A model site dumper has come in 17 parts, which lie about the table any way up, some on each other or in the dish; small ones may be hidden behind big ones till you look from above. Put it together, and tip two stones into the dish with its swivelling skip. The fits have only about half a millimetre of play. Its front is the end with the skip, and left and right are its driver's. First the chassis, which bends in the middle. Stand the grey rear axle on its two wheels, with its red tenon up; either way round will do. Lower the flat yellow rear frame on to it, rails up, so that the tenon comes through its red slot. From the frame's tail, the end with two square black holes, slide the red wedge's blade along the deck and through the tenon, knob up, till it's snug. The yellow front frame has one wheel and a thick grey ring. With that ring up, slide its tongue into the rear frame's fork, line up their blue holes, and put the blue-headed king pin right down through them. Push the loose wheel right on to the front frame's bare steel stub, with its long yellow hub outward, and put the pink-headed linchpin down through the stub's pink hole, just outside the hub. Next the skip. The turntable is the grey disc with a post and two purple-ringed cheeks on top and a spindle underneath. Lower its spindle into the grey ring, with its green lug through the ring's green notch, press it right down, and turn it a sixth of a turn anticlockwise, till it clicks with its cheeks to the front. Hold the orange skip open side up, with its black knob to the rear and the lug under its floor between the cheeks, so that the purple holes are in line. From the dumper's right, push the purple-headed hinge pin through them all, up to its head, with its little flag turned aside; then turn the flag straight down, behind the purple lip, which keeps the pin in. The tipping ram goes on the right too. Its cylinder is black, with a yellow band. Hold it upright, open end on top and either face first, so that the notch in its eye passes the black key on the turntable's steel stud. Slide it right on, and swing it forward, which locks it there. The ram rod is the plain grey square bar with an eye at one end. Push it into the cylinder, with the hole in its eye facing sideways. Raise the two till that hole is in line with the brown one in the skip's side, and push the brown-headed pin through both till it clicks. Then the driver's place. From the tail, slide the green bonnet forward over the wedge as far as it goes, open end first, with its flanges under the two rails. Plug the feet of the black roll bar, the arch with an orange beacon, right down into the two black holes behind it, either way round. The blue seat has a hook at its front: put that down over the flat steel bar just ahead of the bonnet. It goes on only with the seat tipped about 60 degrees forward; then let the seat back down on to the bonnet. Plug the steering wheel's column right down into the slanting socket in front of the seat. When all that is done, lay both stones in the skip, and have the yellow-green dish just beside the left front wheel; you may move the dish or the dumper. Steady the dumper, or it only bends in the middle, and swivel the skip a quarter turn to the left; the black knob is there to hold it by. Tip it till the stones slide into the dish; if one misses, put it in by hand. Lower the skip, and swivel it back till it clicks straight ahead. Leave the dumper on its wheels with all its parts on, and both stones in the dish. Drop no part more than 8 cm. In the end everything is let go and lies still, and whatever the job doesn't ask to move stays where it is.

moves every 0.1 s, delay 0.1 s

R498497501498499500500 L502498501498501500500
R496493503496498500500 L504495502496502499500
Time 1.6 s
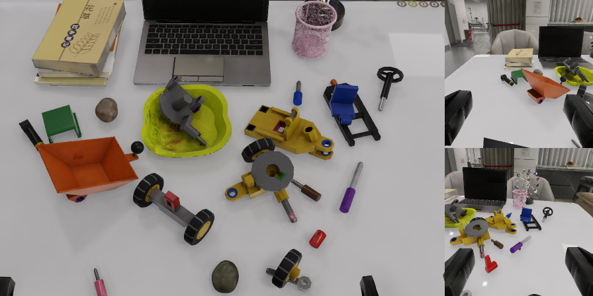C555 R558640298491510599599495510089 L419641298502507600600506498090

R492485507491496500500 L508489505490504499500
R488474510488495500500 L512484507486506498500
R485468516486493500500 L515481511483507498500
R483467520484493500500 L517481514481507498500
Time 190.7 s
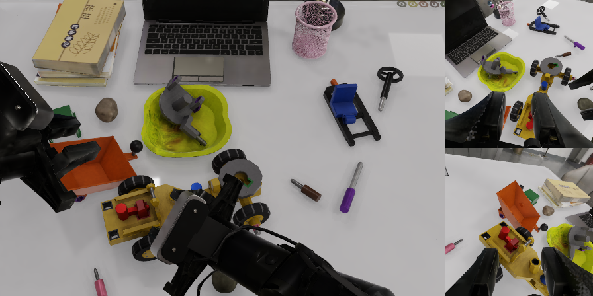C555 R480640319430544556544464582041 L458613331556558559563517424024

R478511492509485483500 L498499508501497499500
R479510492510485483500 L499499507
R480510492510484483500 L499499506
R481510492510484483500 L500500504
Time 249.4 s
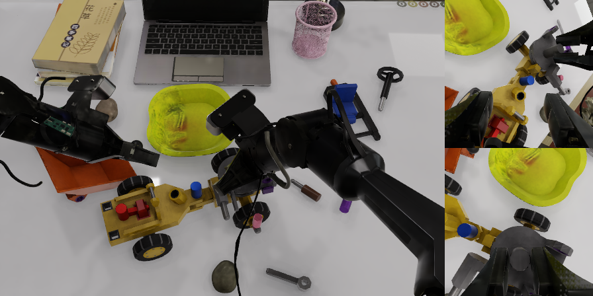C555 R507654349465586537571498571020 L470645345568571516567448447049

R497499498499491501490
R497500498499495501490
R496499498499497501490
R496499498499497502490
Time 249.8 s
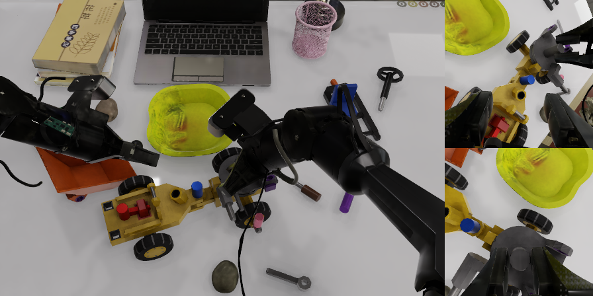C555 R507654349463586534565498576020 L470645345568571516567448447049

R496499498499497502490
R497500498
R497500498
R498500499
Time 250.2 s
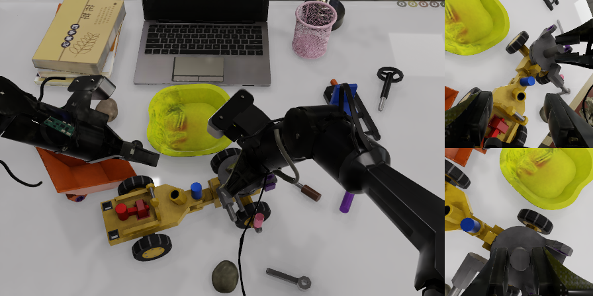C555 R506654349462586533563498578020 L470645345568571516567448447049

hold
hold
hold
hold
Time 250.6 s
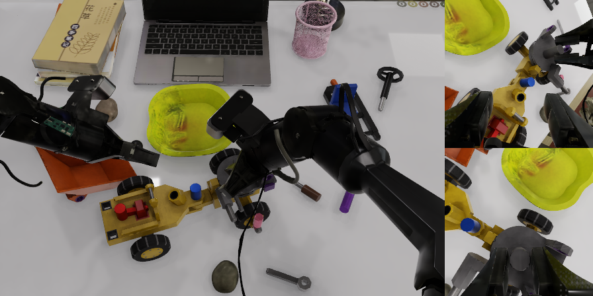C555 R506654349461586533562498578020 L470645345568571516567448447049

R500500499499501500514
R500500500499501500510
R500500500500501501508
hold
hold
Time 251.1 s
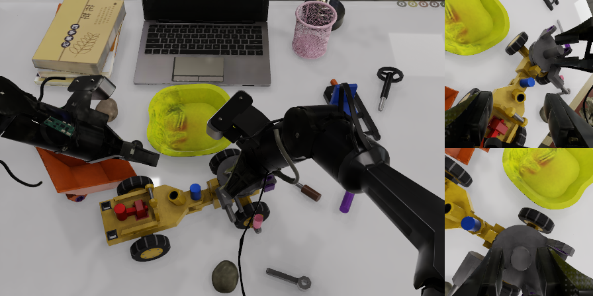C555 R506654348461587532562499579030 L470645345568571516567448447049

hold
hold
hold
R502494499
R504490497
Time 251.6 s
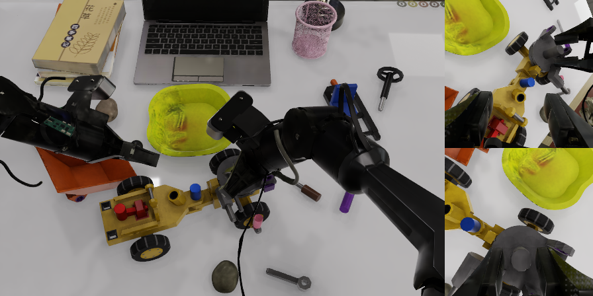C555 R506654348461586532562499578030 L470645345568571516567448447049

R508480493
R511471489
R511472489
R510476491
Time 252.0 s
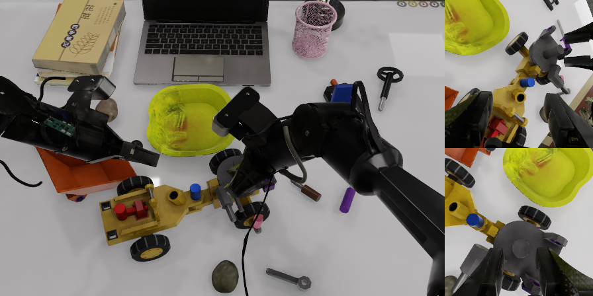C555 R508649346461586533563499578030 L470645345568571516567448447049

R507485495
R504490499
R502494501
R502495501
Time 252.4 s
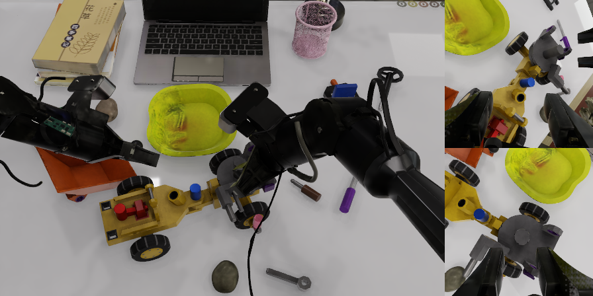C555 R510646344460586532563500578030 L470645345568571516567448447049

R501495501
R501495501
R501495501
R501496501
R500498501
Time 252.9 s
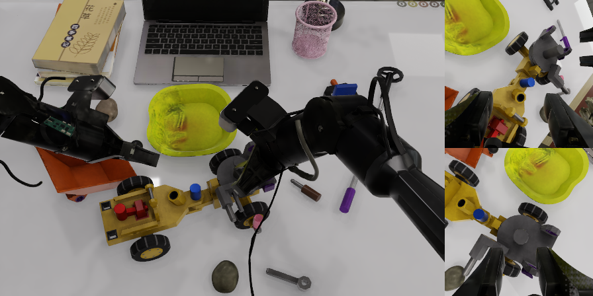C555 R510645344461586533563499578030 L470645345568571516567448447049

hold
hold
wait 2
R496498501500498499500 L498495496501500501500
R491497503501496499500 L496490491502499501500
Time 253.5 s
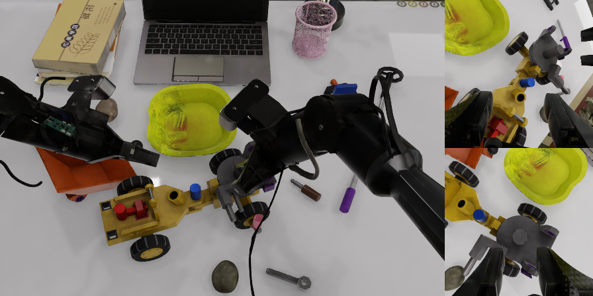C555 R510644345461586533563499578030 L470645345568571516567448447049

R480493506502491498486 L493480482504499502500
R471494508503487498486 L490473475506498502500
R473497506502487498492 L491477478505498502500
R471497505502486498500 L489478476505497502500
